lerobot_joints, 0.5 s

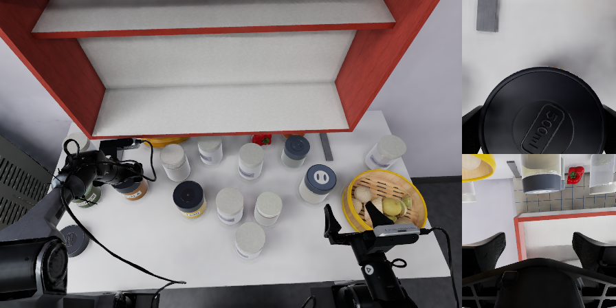R joints 2 1 0 1 14 7, 193 -285 186, 98 7 -18, -6 100 6, 100. L joints 6 91 -55 -4 38 3, 345 318 95, 31 2 -95, 7 -100 0, 86. Camera -5 1 803, 51 -1 -86, -3 -100 -1
{"right_j1.pos": 2.3, "right_j2.pos": 0.8, "right_j3.pos": -0.3, "right_j4.pos": 0.9, "right_j5.pos": 13.7, "right_j6.pos": 7.1, "right_grip.pos": 100, "left_j1.pos": 6.3, "left_j2.pos": 91.3, "left_j3.pos": -54.5, "left_j4.pos": -4.1, "left_j5.pos": 38.0, "left_j6.pos": 2.5, "left_grip.pos": 86}

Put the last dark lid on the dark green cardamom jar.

{"right_j1.pos": 2.3, "right_j2.pos": 0.8, "right_j3.pos": -0.3, "right_j4.pos": 0.9, "right_j5.pos": 13.7, "right_j6.pos": 7.1, "right_grip.pos": 100, "left_j1.pos": 6.5, "left_j2.pos": 89.5, "left_j3.pos": -55.2, "left_j4.pos": -4.0, "left_j5.pos": 40.4, "left_j6.pos": 2.5, "left_grip.pos": 100}
